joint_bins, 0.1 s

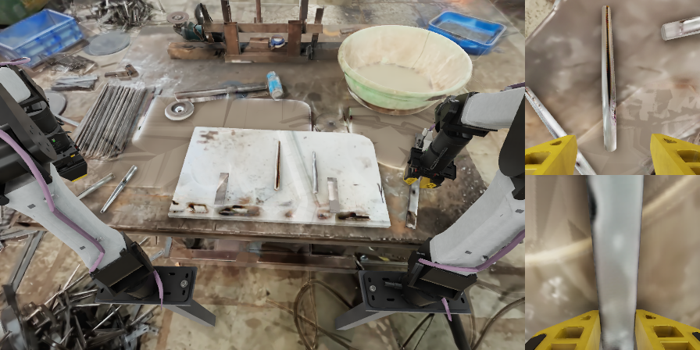R joints -17 100 57 -47 0 4, 271 -373 14, 0 0 -100, -36 -93 0, 22. L joints 38 104 81 -66 -9 -100, 248 516 90, -10 12 -99, 67 74 3, 47. Camera -124 8 607, 57 4 -82, 3 -100 -3

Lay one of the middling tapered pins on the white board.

128 128 128 128 128 128 0 128 128 127 129 128 128 126
